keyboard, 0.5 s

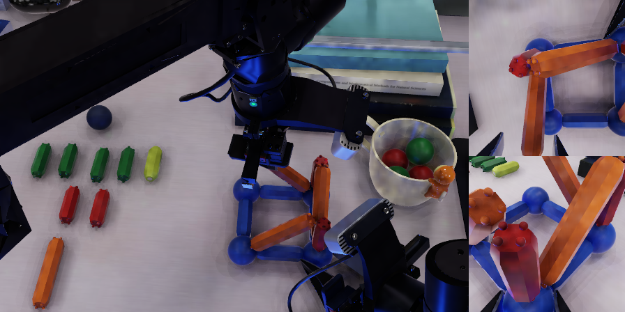R 97 591 340, -61 38 70, 75 0 66, 34. L 44 508 430, 17 97 14, -24 18 -95, 36. Camera 609, 0 77 64, 100 0 0

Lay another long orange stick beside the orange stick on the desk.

R> x34 L> d5 f30 w2 x36
